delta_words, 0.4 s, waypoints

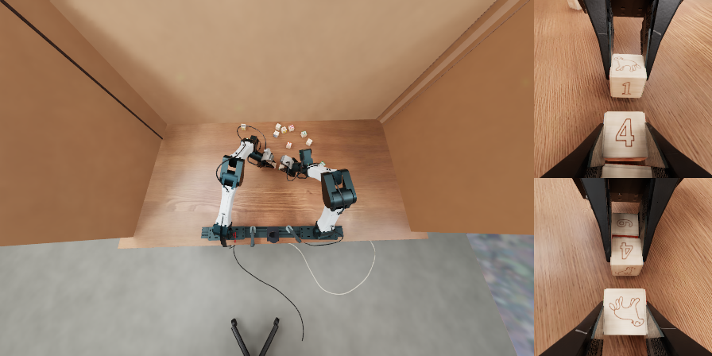R 104 873 360, -70 67 26, 33 -2 94, 31. L 46 883 383, 84 46 -29, -31 -3 -95, 31. Camera 906, 1 95 32, 100 -1 0

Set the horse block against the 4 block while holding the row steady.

R left 7 down 1 away 9 tipaway 1 ccw 1 close 15 L tipaway 0 close 16
